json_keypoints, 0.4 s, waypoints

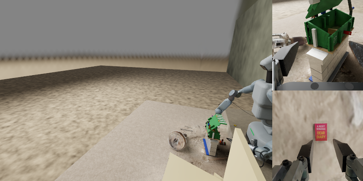R 348 -467 26, 0 0 -100, 94 -34 0, 34. L 288 286 342, 69 -71 -16, -72 -69 -6, 79. Camera 602 1836 1219, 44 -86 -28, -89 -45 0
{"right": {"points": [347.7, -467.2, 146.4, 322.5, -457.7, 26.4, 372.8, -475.8, 26.4]}, "left": {"points": [205.9, 371.0, 360.5, 252.4, 251.6, 338.9, 324.3, 320.2, 344.4]}}

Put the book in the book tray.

{"right": {"points": [346.1, -466.8, 130.7, 321.1, -457.2, 10.7, 371.0, -475.6, 10.7]}, "left": {"points": [205.8, 370.9, 360.4, 252.2, 251.5, 338.8, 324.3, 320.2, 344.2]}}
